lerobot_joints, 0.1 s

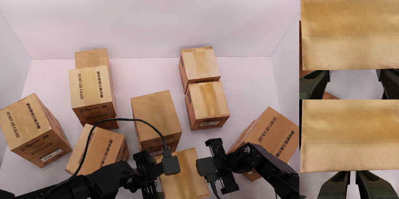R joints 14 -24 59 -147 -54 73, 160 -160 178, -7 45 -89, 97 23 4, 6. L joints -62 -6 43 162 -31 -153, 133 -22 175, 4 -42 -91, -97 -22 6, 69. Camera 11 1 985, 44 0 -90, 0 -100 0
{"right_j1.pos": 14.0, "right_j2.pos": -23.6, "right_j3.pos": 59.3, "right_j4.pos": -147.0, "right_j5.pos": -54.2, "right_j6.pos": 72.7, "right_grip.pos": 9, "left_j1.pos": -61.7, "left_j2.pos": -5.7, "left_j3.pos": 42.5, "left_j4.pos": 162.2, "left_j5.pos": -31.4, "left_j6.pos": -152.5, "left_grip.pos": 100}

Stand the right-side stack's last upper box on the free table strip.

{"right_j1.pos": 18.0, "right_j2.pos": -13.1, "right_j3.pos": 63.6, "right_j4.pos": -138.7, "right_j5.pos": -42.2, "right_j6.pos": 64.5, "right_grip.pos": 8, "left_j1.pos": -61.4, "left_j2.pos": 1.6, "left_j3.pos": 45.8, "left_j4.pos": 155.5, "left_j5.pos": -21.6, "left_j6.pos": -145.0, "left_grip.pos": 100}
